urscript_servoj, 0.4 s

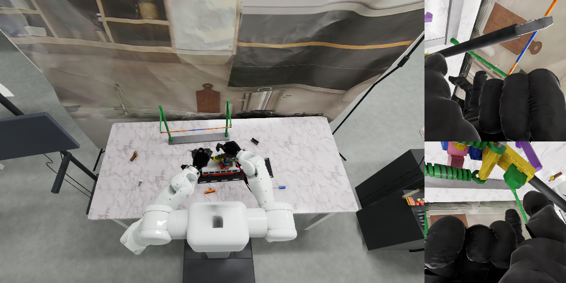R joints -87 -79 78 -114 -54 -8 41, 445 -16 230, -11 81 -57, -99 -11 4, 21, tips 4 -147 196, -6 -162 186, -12 -132 120, 20 -127 119, 24 -145 107. L joints 95 -56 -61 -137 117 -14 -27, 414 71 274, 53 -6 -85, 76 -42 50, 44, tips -23 130 212, -14 178 198, -15 134 118, 3 130 110, 11 131 104. Camera -185 2 1382, 52 1 -85, -2 -100 -2
servoj([-1.5165, -1.3712, 1.3557, -1.9835, -0.9460, -0.1321, 0.7223]) # right
rq_move(201) # right
set_thumb([0.004, -0.147, 0.196]) # right
set_index([-0.006, -0.162, 0.186]) # right
set_middle([-0.012, -0.132, 0.120]) # right
set_ring([0.020, -0.127, 0.119]) # right
set_little([0.024, -0.145, 0.107]) # right
servoj([1.6504, -0.9753, -1.0611, -2.3896, 2.0495, -0.2500, -0.4785]) # left
rq_move(138) # left
set_thumb([-0.023, 0.130, 0.212]) # left
set_index([-0.014, 0.178, 0.198]) # left
set_middle([-0.015, 0.134, 0.118]) # left
set_ring([0.003, 0.130, 0.110]) # left
set_little([0.011, 0.131, 0.104]) # left

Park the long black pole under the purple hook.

rq_move(194) # right
set_thumb([0.005, -0.147, 0.196]) # right
set_index([-0.005, -0.162, 0.185]) # right
servoj([1.6360, -0.9922, -1.0472, -2.3326, 2.0559, -0.2338, -0.4572]) # left
rq_move(191) # left
set_thumb([-0.012, 0.141, 0.208]) # left
set_index([-0.006, 0.168, 0.193]) # left
set_ring([0.003, 0.130, 0.109]) # left
